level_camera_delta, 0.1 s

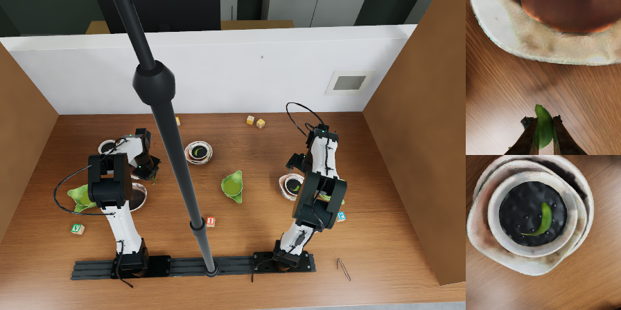R 287 851 466, 0 100 0, 80 0 -61, 100. L -328 957 522, 0 100 -1, 44 1 90, 10. Camera 995, 2 83 56, 100 -2 0

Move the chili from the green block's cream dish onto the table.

R500500500500500500501 L503496502503502500490
